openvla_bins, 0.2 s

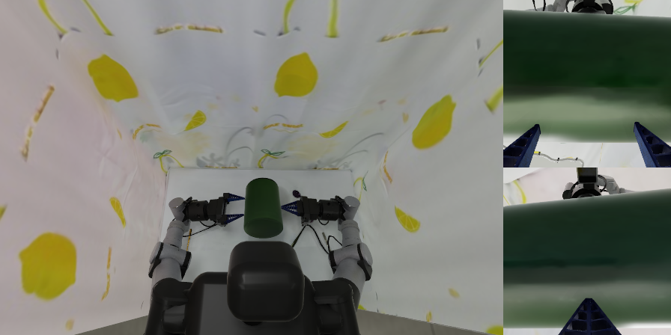R 131 170 1134, -100 -3 1, -3 72 -70, 0. L -40 167 1137, 99 -9 -13, 3 -72 69, 83. Camera 1299, 1 -41 -91

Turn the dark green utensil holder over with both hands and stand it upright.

129 126 126 154 136 121 0 129 126 127 153 123 132 202
